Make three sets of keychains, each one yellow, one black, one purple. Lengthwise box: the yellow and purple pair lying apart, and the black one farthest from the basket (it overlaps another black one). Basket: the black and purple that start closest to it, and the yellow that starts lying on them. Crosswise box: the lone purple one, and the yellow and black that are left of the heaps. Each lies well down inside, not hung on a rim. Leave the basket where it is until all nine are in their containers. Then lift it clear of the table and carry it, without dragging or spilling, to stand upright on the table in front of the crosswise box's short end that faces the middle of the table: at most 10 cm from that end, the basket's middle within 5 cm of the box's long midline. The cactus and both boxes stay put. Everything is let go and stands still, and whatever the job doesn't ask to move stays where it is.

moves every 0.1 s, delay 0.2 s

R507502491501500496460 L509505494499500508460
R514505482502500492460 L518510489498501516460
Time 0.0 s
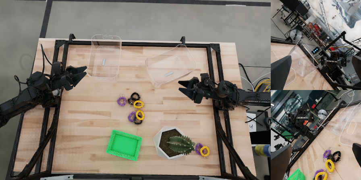C573 R554702316403503523518574565080 L447690329591489541520425437081

R525508468505499482460 L528517483498501531460
R530507461507498476474 L534522479497502543472
R522500475505499484486 L522515486499501529484
R524502472507497478495 L520514487499504529494
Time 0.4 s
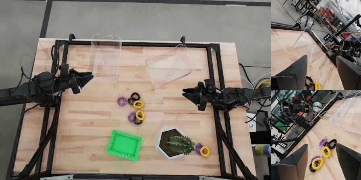C573 R563706304405524521531562572027 L457696322589526539546436438027

R532507458509494466500 L526519482498507539500
R539508452510490460500 L531518478496512546500
R537511455508488458500 L529522479495513546500
R533510451506483457500 L531519478493516543500
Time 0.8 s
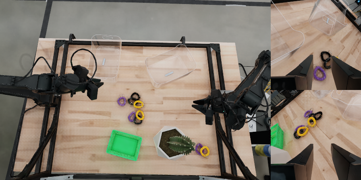C573 R575709291421558520548538579023 L467705316566569530567464435022

R531509449504482459500 L531520477492517543500
R528509444501480460500 L532521476490517539500
R526509439498479461500 L534521475489516535500
R521508440496482468500 L527516480491511523500
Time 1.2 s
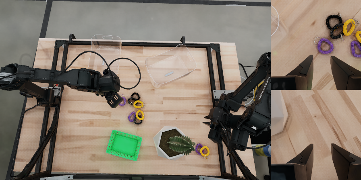C573 R588714271463592512538504592022 L479712306520598510563495422022

R516506443495485475500 L519512485494507513500
R510504457496491484500 L510506493498503505500
R506502469497494491500 L503503498
R502500484499498497500
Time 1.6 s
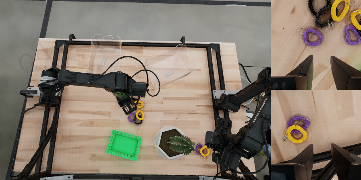C573 R596717250500600503518497598022 L487717300498600500554501416022

R500499494
R499498498
R499498498
R499498498
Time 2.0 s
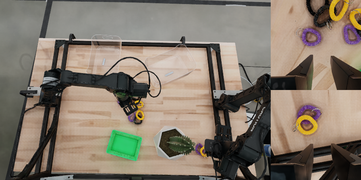C573 R597718247503600503516497599023 L487718300498600500554501416022

R499498498
R499499498
hold
hold
hold
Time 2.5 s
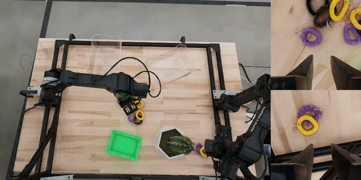C573 R596717246502600503516497599022 L487718300497600500554501416022

hold
R501509498499498500500 L499509499
R503518497 L497518497
R504530496500495500500 L494530496500499501500
R505536495500493500500 L493535495500498500500
R504531496500494500500 L494530496
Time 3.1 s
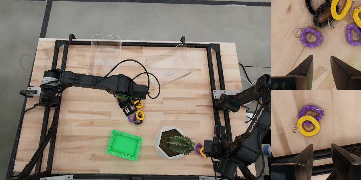C573 R597724245502600502514498599022 L486724299497600500553502416022

R503522497500496500500 L496521498
R501511498 L498509499
R500504499 L499503500
hold
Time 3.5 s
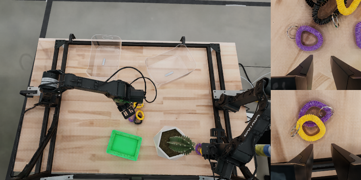C573 R598733244502600502507498600022 L484734298497600500555502416022

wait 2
R497509502500501500500 L506506503
R494518503500502500500 L511513507
R496525504 L509520507
R498526502 L504524504
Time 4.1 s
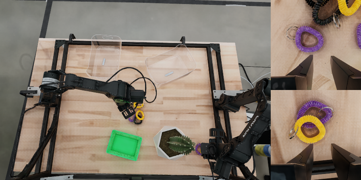C573 R597736245502600502508498600022 L486736299497600500555501416022

R500522501 L501522501
R500517500 L500518500
R500509500500500500478 L500509500499499501478
R500503501500500500478 L499503500499500501478
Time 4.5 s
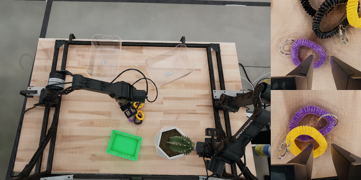C573 R597745245502600502509498600022 L487744300498600500555501417022

R501501501500500500489 L500500500500500500489
R501501501501500500493
R501500501501500500493
R500500502500500500493
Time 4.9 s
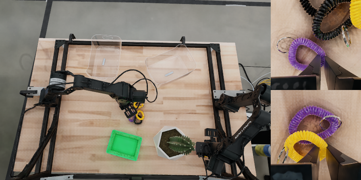C573 R597746245501600501509499600007 L487745300497600500555501417004

hold
hold
R500489500 L500489500
R500477500 L500477500
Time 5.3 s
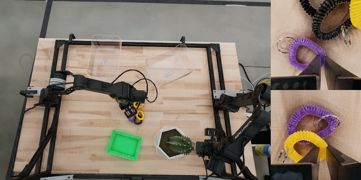C573 R597746245502600502509498600007 L487745300497600500555501417004

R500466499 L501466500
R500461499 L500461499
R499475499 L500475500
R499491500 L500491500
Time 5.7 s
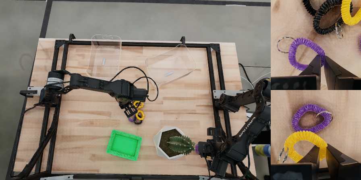C573 R597734245502600502509498600007 L487733300497600500555502417001

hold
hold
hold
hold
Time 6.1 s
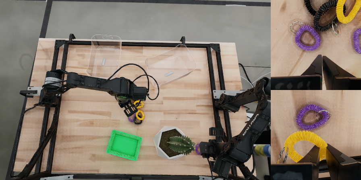C573 R597732245502600502509498600007 L487731300497600500555501417000

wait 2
L502510504500498500522
L503521507500496500522
L502529506500497500517
L502529503
L500524501
L500519501
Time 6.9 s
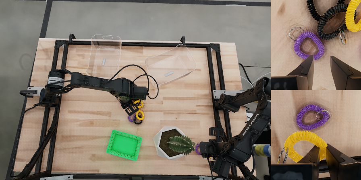C573 R597732245502600502509498600007 L488741302497600500558501419021

L500509500500500500478
L499503500500500501478
L500500500500500500489
L500500500500500500490
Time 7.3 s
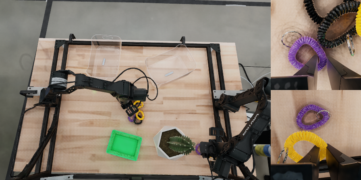C573 R597732245502600502509498600007 L488745302497600500558501419010

L500500500500500500490
L500499500500500500490
hold
hold
